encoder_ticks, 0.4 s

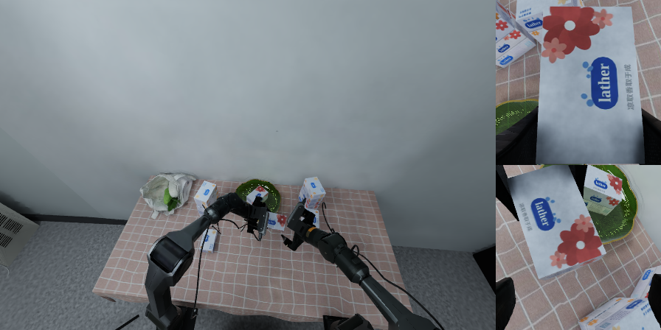R joints 27 72 -48 5 26 -41, 307 -120 207, 58 35 -73, 78 -50 38, 99. L joints -27 108 -80 -49 48 108, 345 -23 166, 13 -65 -75, -93 19 -33, 59. Camera -43 29 962, 65 4 -76, 7 -100 1
2354,2870,1497,2102,2340,1584,99,1742,3281,1137,1494,2591,3275,59

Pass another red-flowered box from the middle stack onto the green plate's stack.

2341,2854,1537,1921,2350,1943,100,1759,3273,1160,1500,2501,3092,19
